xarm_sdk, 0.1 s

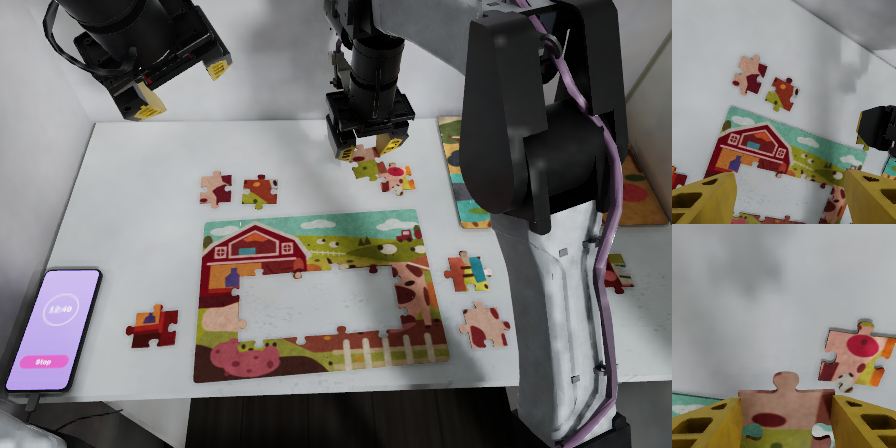R 426 -80 71, 2 2 -100, 23 -97 -2, 43. L 350 121 252, 39 -12 -91, 42 -86 30, 56. Camera -37 -8 571, 56 -4 -83, -5 -100 2
right.set_servo_cartesian([426.2, -80.0, 71.2, -179.1, -1.5, 13.0])
right.set_gripper_position(391)
left.set_servo_cartesian([350.4, 121.3, 251.5, 162.1, -16.1, 31.4])
left.set_gripper_position(502)

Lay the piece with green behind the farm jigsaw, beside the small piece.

right.set_servo_cartesian([439.8, -64.0, 56.8, -180.3, -2.5, 4.8])
right.set_gripper_position(347)
left.set_servo_cartesian([350.4, 121.3, 251.6, 162.1, -16.2, 31.4])
left.set_gripper_position(504)
